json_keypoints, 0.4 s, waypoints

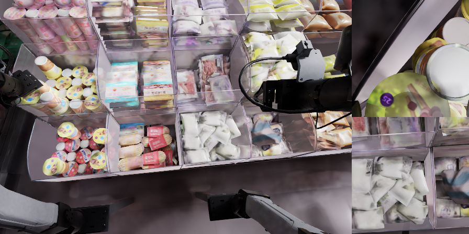R 274 -326 356, 49 1 -87, -2 -100 -2, 98. L 437 459 187, 37 33 -87, 68 -73 1, 79. Camera 83 -38 705, 39 -7 -92, -8 -100 4
{"right": {"points": [215.1, -326.3, 460.2, 274.9, -266.5, 356.5, 273.0, -384.6, 354.6]}, "left": {"points": [392.5, 418.8, 290.7, 470.9, 422.4, 187.2, 403.2, 494.9, 186.1]}}

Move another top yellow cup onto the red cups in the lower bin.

{"right": {"points": [215.1, -326.2, 460.3, 275.0, -266.3, 356.8, 273.1, -384.5, 354.8]}, "left": {"points": [383.0, 415.1, 284.3, 457.7, 413.7, 178.3, 394.5, 489.2, 178.4]}}
